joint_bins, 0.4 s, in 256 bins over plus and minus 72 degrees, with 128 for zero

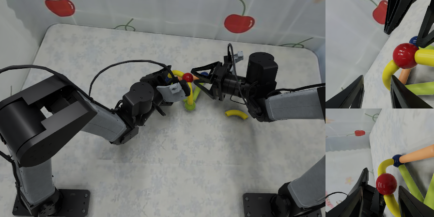R joints 15 104 35 43 -46 71, 356 -89 99, 42 86 -29, -13 -27 -96, 52. L joints -46 117 40 64 -16 47, 367 -9 95, 85 -49 -19, -45 -48 -75, 40. Camera -11 2 696, 40 2 -92, 2 -100 -1

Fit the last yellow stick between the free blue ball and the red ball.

123 115 136 92 133 102 135 130 121 123 124 138 95 104
